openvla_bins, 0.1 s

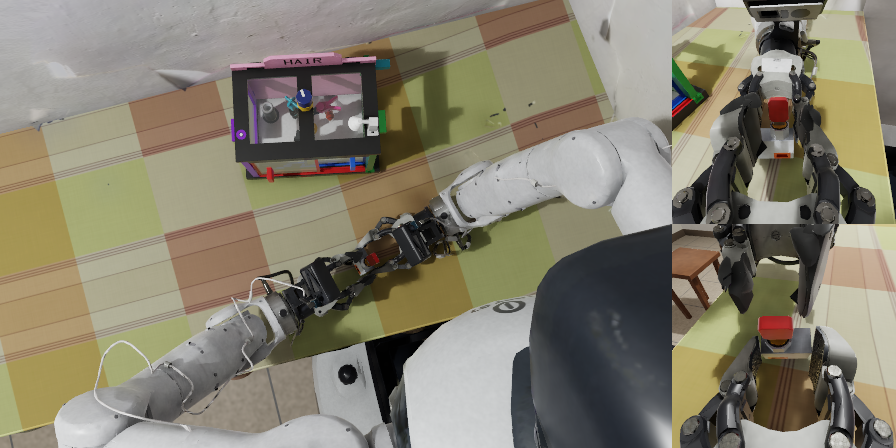R 54 65 1136, -86 49 13, -49 -87 7, 45. L 47 74 1087, 86 -47 19, 49 87 -6, 32. Camera 1185, -1 -8 -100

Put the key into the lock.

132 131 129 134 135 123 0 129 130 128 125 123 127 69
